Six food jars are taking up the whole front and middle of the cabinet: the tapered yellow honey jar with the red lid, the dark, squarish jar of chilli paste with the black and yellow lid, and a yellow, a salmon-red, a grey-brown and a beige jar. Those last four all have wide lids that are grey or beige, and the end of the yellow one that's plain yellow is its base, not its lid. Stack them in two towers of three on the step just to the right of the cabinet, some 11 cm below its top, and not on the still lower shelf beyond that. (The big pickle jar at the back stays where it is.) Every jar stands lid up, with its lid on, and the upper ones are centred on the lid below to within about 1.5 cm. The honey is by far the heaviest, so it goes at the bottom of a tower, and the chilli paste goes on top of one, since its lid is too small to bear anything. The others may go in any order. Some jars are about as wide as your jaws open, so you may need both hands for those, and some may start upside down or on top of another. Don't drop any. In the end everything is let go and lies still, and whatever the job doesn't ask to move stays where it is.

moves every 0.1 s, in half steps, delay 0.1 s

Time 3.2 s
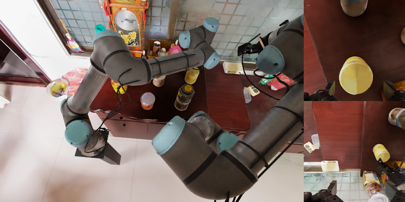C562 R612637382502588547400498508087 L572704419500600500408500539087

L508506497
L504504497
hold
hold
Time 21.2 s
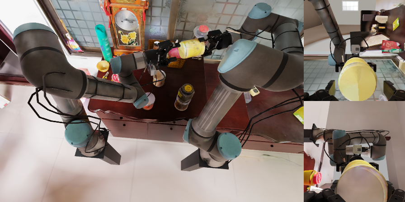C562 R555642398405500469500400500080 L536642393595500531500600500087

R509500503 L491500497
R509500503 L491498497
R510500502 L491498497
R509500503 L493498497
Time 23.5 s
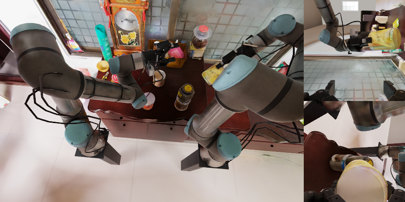C562 R591668382432568473435427479080 L535642392595500530500600500087

R542516494505506477490
R520508497502504488490
R510504499501502494490
R504502499
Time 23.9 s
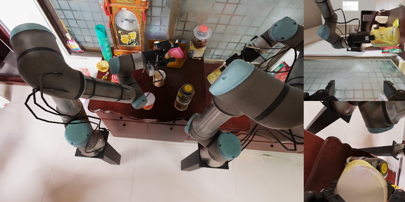C562 R598671381440576477426436480080 L535642392595500530500600500087

hold
hold
hold
hold
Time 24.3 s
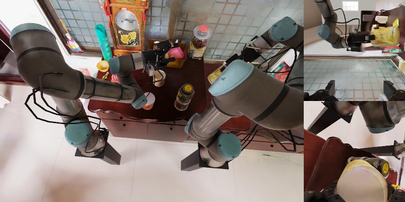C562 R598671381441577477425437480080 L535642392595500530500600500087

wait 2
R502504502
R509516503502500498490
R517534506501502494490
R529560508502504490490
R544584510504506485490
R554608510503508479490
R564628511504508475490
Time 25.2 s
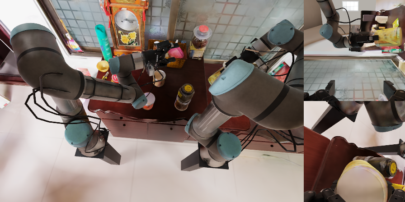C562 R601677381443580479423440480080 L535642392595500530500600500087

R572644507504510471490
R578656504505512469490
R581664498505514467490
R580668492507516465490
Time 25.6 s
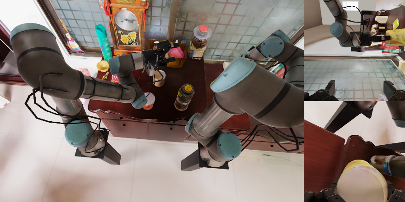C562 R611696382454587483415451483080 L535642392595500530500600500087

R579668486506518463490
R576664478506520461490
R570656471508520460490
R564646466508522460490
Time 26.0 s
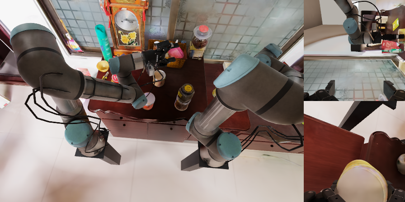C562 R620716381467594489407466488080 L535642392595500530500600500087

R559634459508522460490
R550622456508522462490
R543608453507522465490
R537592452507520467490
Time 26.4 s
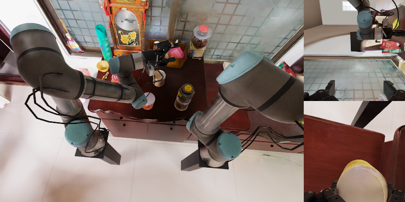C562 R627732376482598495402482496080 L535642392595500530500600500087

R529576453505520469490
R524562456506518473490
R518548461505516477490
R513538466503512481490
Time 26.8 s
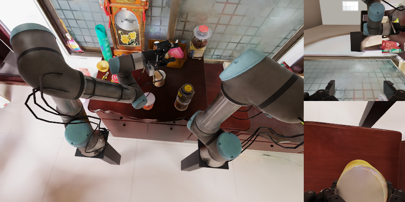C562 R630740371494600498400494504080 L535642392595500530500600500087

R508526474502508486490
R506516483503506491490
R502510490501504496490
R501506496
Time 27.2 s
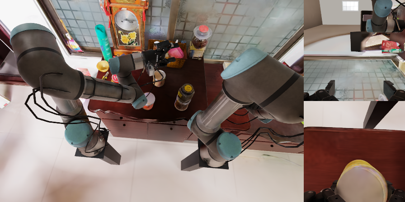C562 R631743368499600500400499507080 L535642392595500530500600500087

R502504498
hold
hold
hold
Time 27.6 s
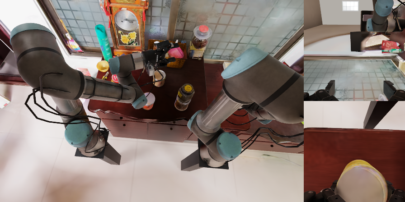C562 R631744368500600500400500508080 L535642392595500530500600500087

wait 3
R500500500
R500502500
R500504500
R500506500
R500508500
R500508500
R500508500
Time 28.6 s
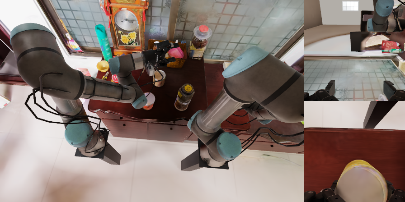C562 R632745368499600500400499508080 L535642392595500530500600500087

R500508500
R500508500
R500510500
R498510500
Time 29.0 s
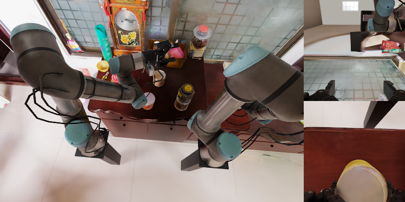C562 R632745368499600500400499508080 L535642392595500530500600500087

R498510498
R498510498
R498508498
R500508500
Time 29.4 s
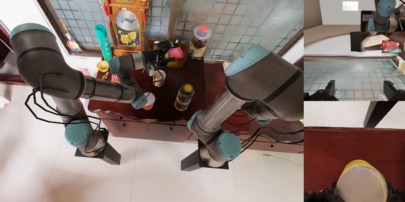C562 R632747368499600500400499508080 L535642392595500530500600500087

R500508500
R500508500
R500508500
R498508500
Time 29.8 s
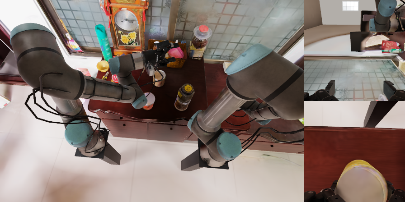C562 R632747368499600500400499508080 L535642392595500530500600500087

R498510500
R498510498
R500500500
R500500500
